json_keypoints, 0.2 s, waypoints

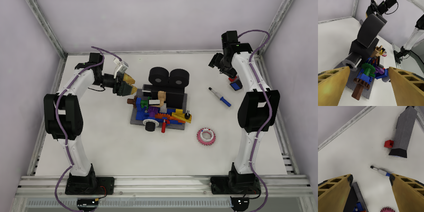R 491 -285 161, 40 -6 -92, -50 -85 -16, 74. L 392 123 185, 3 -93 -37, -85 -22 48, 80. Camera -159 -4 966, 49 2 -87, 0 -100 -2
{"right": {"points": [443.8, -278.2, 270.8, 514.6, -245.1, 168.3, 468.0, -325.5, 153.3]}, "left": {"points": [388.6, 234.1, 229.2, 349.8, 111.8, 208.6, 434.7, 133.7, 160.7]}}

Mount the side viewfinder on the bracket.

{"right": {"points": [457.1, -309.6, 270.9, 536.8, -267.9, 178.4, 491.4, -347.2, 152.3]}, "left": {"points": [388.6, 234.2, 229.3, 349.6, 111.8, 208.7, 434.8, 133.8, 160.7]}}
